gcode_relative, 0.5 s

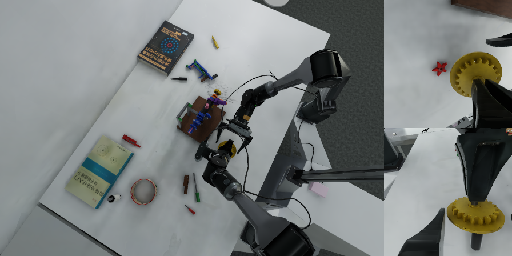R 259 41 59, -3 88 -47, 100 -2 -9, 91. L 258 74 76, -8 -48 -87, 4 -88 48, 10. Camera 321 237 876, 13 -22 -97, -87 -49 0

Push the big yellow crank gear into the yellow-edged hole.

T1 G91 G1 X0.8 Y-11.4 Z6.2 A0.0 B0.0 C0.0 S92.3
T2 G91 G1 X0.0 Y0.0 Z0.0 A0.0 B0.0 C0.0 S0.0
